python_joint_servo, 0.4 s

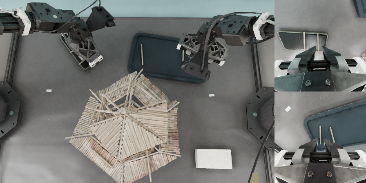R joints -35 9 36 -3 45 -104, 198 -214 36, 0 1 -100, 37 93 1, 17. L joints 34 13 25 0 52 -10, 200 163 38, 0 0 -100, -73 -69 0, 18. Camera -149 -18 803, 28 0 -96, 3 -100 0
right.servo_j([-0.605, 0.161, 0.624, -0.048, 0.790, -1.813])
right.gripper.move(0.017)
left.servo_j([0.590, 0.220, 0.434, -0.001, 0.907, -0.173])
left.gripper.move(0.018)

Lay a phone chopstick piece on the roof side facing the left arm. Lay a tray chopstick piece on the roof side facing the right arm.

right.servo_j([-0.607, 0.175, 0.633, -0.054, 0.771, -1.805])
right.gripper.move(0.018)
left.servo_j([0.594, 0.237, 0.432, 0.000, 0.891, -0.171])
left.gripper.move(0.019)
